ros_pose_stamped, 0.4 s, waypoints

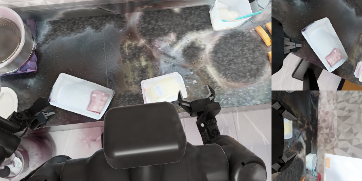R 259 -236 189, 96 11 -26, 12 -99 -1, 107. L 217 399 49, 20 -31 -93, -85 -52 -1, 0. Camera 100 11 1014, 19 -2 -98, -10 -99 0
right_pose: {position: {x: 0.2588, y: -0.2364, z: 0.1890}, orientation: {x: -0.792, y: -0.044, z: -0.607, w: 0.038}}
right_gripper: {position: 0.1066}
left_pose: {position: {x: 0.2166, y: 0.3987, z: 0.0486}, orientation: {x: 0.856, y: -0.481, z: 0.167, w: 0.090}}
left_gripper: {position: 0.0000}

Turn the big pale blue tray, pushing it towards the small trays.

left_pose: {position: {x: 0.2469, y: 0.3852, z: 0.0229}, orientation: {x: 0.855, y: -0.482, z: 0.166, w: 0.092}}
